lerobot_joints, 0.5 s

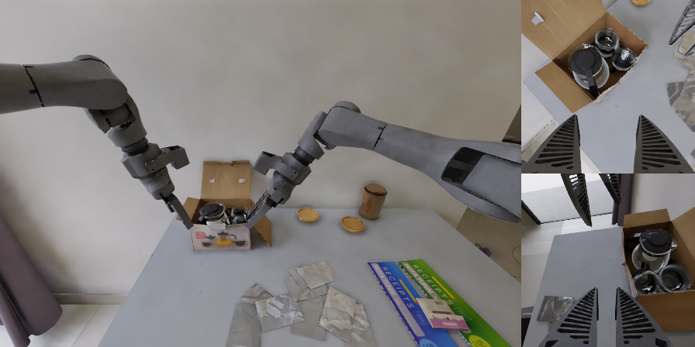R joints 6 -34 -71 -89 35 -53 64, 388 57 185, -6 58 -81, 99 -6 -12, 31. L joints -41 64 105 -104 -71 74 -30, 392 267 198, 18 -19 -97, -72 -70 0, 98. Base. Camera -117 25 600, 89 0 -45, 0 -100 0
{"right_j1.pos": 5.8, "right_j2.pos": -33.8, "right_j3.pos": -71.4, "right_j4.pos": -88.6, "right_j5.pos": 34.5, "right_j6.pos": -53.4, "right_j7.pos": 63.5, "right_grip.pos": 25, "left_j1.pos": -40.6, "left_j2.pos": 64.5, "left_j3.pos": 105.3, "left_j4.pos": -103.7, "left_j5.pos": -70.8, "left_j6.pos": 74.2, "left_j7.pos": -29.6, "left_grip.pos": 82, "forward.pos": 0.0, "left.pos": 0.0, "turn_left.pos": 0.0}

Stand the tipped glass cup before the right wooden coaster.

{"right_j1.pos": 5.8, "right_j2.pos": -33.8, "right_j3.pos": -71.4, "right_j4.pos": -88.6, "right_j5.pos": 34.5, "right_j6.pos": -53.4, "right_j7.pos": 63.5, "right_grip.pos": 26, "left_j1.pos": -40.6, "left_j2.pos": 64.5, "left_j3.pos": 105.3, "left_j4.pos": -103.7, "left_j5.pos": -70.8, "left_j6.pos": 74.2, "left_j7.pos": -29.6, "left_grip.pos": 83, "forward.pos": 24.5, "left.pos": 5.2, "turn_left.pos": 0.0}
